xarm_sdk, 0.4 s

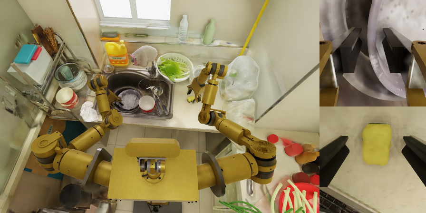R 530 -231 227, 9 9 -99, -87 -47 -12, 64. L 540 314 77, 16 -26 -95, 48 -82 30, 26. Camera -154 -27 1359, 47 2 -88, 3 -100 -1
right.set_servo_cartesian([530.2, -230.6, 227.0, -173.0, 2.2, -61.2])
right.set_gripper_position(601)
left.set_servo_cartesian([540.4, 313.8, 76.8, 162.5, -0.3, 30.3])
left.set_gripper_position(243)

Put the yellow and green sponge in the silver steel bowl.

right.set_servo_cartesian([529.7, -229.1, 226.8, -172.9, 2.6, -61.2])
right.set_gripper_position(592)
left.set_gripper_position(240)
